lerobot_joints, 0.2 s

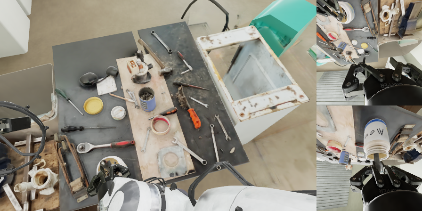R joints 148 1 -77 -145 -93 145 130, 256 167 167, 72 27 -64, -35 94 -1, 24. L joints 1 -63 8 -161 6 127 4, 349 358 382, 47 -1 -88, 0 100 0, 88. Camera 117 8 843, 46 -6 -89, -12 -99 0
{"right_j1.pos": 147.7, "right_j2.pos": 0.9, "right_j3.pos": -77.2, "right_j4.pos": -144.6, "right_j5.pos": -93.3, "right_j6.pos": 144.6, "right_j7.pos": 130.5, "right_grip.pos": 27, "left_j1.pos": 1.1, "left_j2.pos": -63.4, "left_j3.pos": 8.4, "left_j4.pos": -161.2, "left_j5.pos": 5.5, "left_j6.pos": 126.6, "left_j7.pos": 3.6, "left_grip.pos": 100}

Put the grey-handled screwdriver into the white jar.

{"right_j1.pos": 147.7, "right_j2.pos": 0.8, "right_j3.pos": -77.2, "right_j4.pos": -144.6, "right_j5.pos": -93.3, "right_j6.pos": 144.6, "right_j7.pos": 130.5, "right_grip.pos": 43, "left_j1.pos": 1.1, "left_j2.pos": -63.4, "left_j3.pos": 8.4, "left_j4.pos": -161.2, "left_j5.pos": 5.5, "left_j6.pos": 126.6, "left_j7.pos": 3.6, "left_grip.pos": 100}
